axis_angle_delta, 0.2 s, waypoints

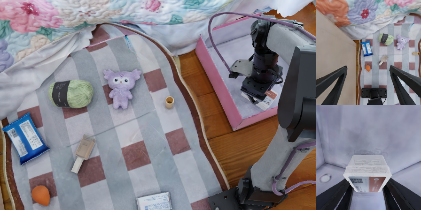R 251 -387 40, -28 -12 -95, 52 -86 -4, 53. L 271 280 318, 47 1 -88, 2 -100 0, 90. Camera 56 -3 801, 32 -11 -94, -33 -94 0

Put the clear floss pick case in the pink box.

right position: 1.1 -0.2 -1.8; rotation: -0.19 -0.96 -0.22 2.8; gripper: 4.3
left position: 0.0 0.0 0.0
